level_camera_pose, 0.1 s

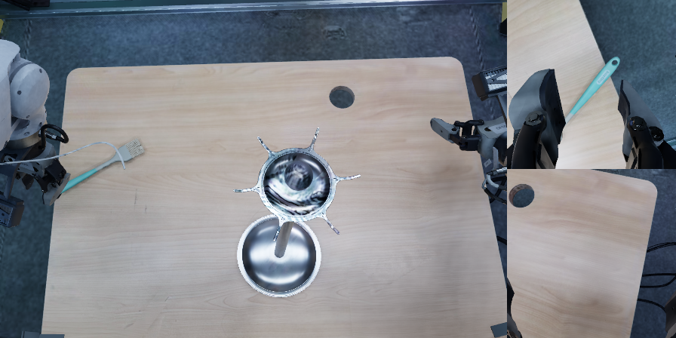R 350 783 393, -23 58 78, 96 1 27, 126. L -351 840 278, -10 95 -30, -94 1 34, 46. Camera 932, 0 94 35, 100 0 0
R588696348477558578596501527126 L412710319490595470406501534046

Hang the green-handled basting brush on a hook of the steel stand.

L412713322485596476417500556046
